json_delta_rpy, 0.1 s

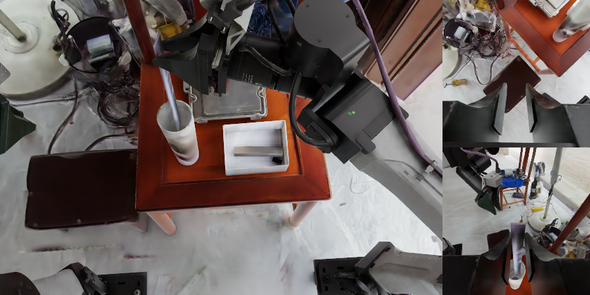R 291 65 849, 33 94 4, 95 -33 1, 20. L 288 331 687, 55 -54 -64, -70 -71 0, 30. Camera 13 3 1274, 32 0 -95, -7 -100 -2

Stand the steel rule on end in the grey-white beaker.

{"right": {"position": {"x": 0.2, "y": -0.1, "z": -13.1}, "grip": 0.00}, "left": {"grip": 0.35}}
